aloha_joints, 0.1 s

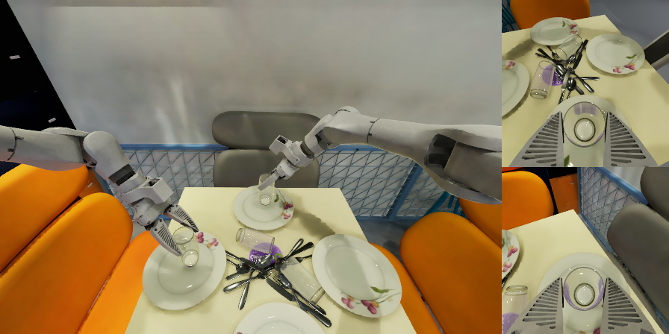R joints 29 -31 -90 -64 53 -37 37, 697 -29 161, 28 51 -81, 89 -46 1, 75. L joints -66 64 150 -91 -42 -21 -60, 413 217 166, -18 -55 -82, -95 31 0, 75. Base. Camera 55 19 692, 81 2 -58, 2 -100 0
[-1.148, 1.115, 2.614, -1.588, -0.734, -0.362, -1.045, 0.63, 0.506, -0.544, -1.570, -1.117, 0.934, -0.650, 0.645, 0.62, 0.000, 0.000, 0.000]

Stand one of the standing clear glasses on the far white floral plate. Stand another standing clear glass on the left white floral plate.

[-1.094, 1.136, 2.618, -1.530, -0.730, -0.387, -1.010, 0.57, 0.466, -0.502, -1.549, -1.062, 0.927, -0.659, 0.617, 0.57, 0.000, 0.000, 0.004]
